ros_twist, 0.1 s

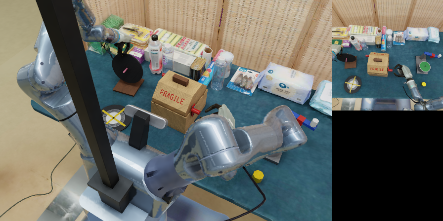R 378 -77 124, 13 96 -26, 99 -12 6, 31, tips -18 96 117, -36 120 140, -40 79 99, -55 78 85, -68 79 71. L 491 367 162, -13 -5 -99, 99 11 -13, 5, tips -8 100 108, 11 107 141, 17 79 86, 33 80 75, 51 81 70. Camera -310 -278 963, 58 31 -76, 47 -88 0

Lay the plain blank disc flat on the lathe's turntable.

right_twist: {linear: {x: -0.047, y: -0.069, z: 0.007}, angular: {x: 0.48, y: 0.40, z: -0.12}}
right_gripper: {position: 0.036}
right_thumb: {thumb_x: 0.000, thumb_y: 0.000, thumb_z: 0.000}
right_index: {index_x: 0.000, index_y: 0.000, index_z: 0.000}
right_middle: {middle_x: 0.000, middle_y: 0.000, middle_z: 0.000}
right_ring: {ring_x: 0.000, ring_y: 0.000, ring_z: 0.000}
right_little: {little_x: 0.000, little_y: 0.000, little_z: 0.000}
left_twist: {linear: {x: -0.068, y: -0.009, z: 0.010}, angular: {x: 0.00, y: 0.00, z: 0.00}}
left_gripper: {position: 0.000}
left_thumb: {thumb_x: 0.000, thumb_y: 0.000, thumb_z: 0.000}
left_index: {index_x: 0.000, index_y: 0.000, index_z: 0.000}
left_middle: {middle_x: 0.000, middle_y: 0.000, middle_z: 0.000}
left_ring: {ring_x: 0.000, ring_y: 0.000, ring_z: 0.000}
left_little: {little_x: 0.000, little_y: 0.000, little_z: 0.000}
